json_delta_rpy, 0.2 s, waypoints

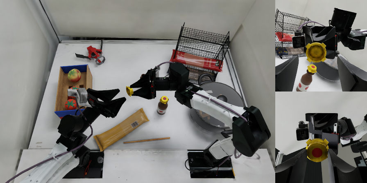R 225 57 296, 4 99 -10, -45 -7 -89, 32. L 189 116 310, 61 -68 40, -78 -46 42, 62. Camera -155 46 951, 49 -1 -87, 0 -100 1

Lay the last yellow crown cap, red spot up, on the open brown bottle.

{"right": {"position": {"x": 3.0, "y": 0.8, "z": -0.9}, "rotation": {"roll": -0.2, "pitch": -0.1, "yaw": -1.5}, "grip": 0.31}, "left": {"position": {"x": -12.0, "y": 18.0, "z": -14.0}, "rotation": {"roll": 1.6, "pitch": 2.6, "yaw": -1.0}}}
